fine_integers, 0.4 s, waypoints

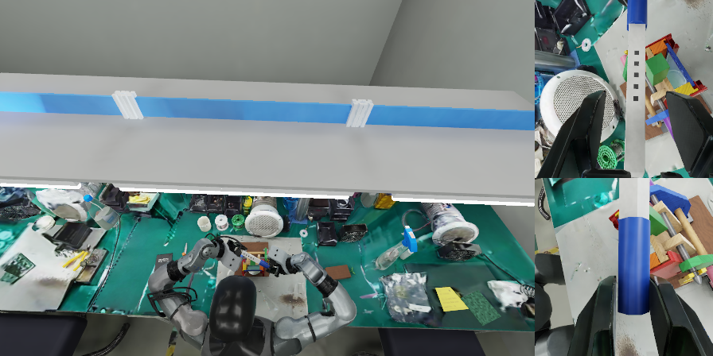R 228 -73 221, 7 70 -71, 94 -29 -18, 19. L 252 34 268, 20 -65 -74, -75 39 -54, 43. Camera -48 -66 1090, 64 3 -76, 7 -100 2
22785,-7337,22064,-20393,-13975,-6537,1896,25244,3382,26844,12774,-25065,10809,4327

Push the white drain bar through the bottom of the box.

22780,-7341,22050,-20396,-13973,-6529,0,25504,5911,29812,10762,-20265,14310,4448
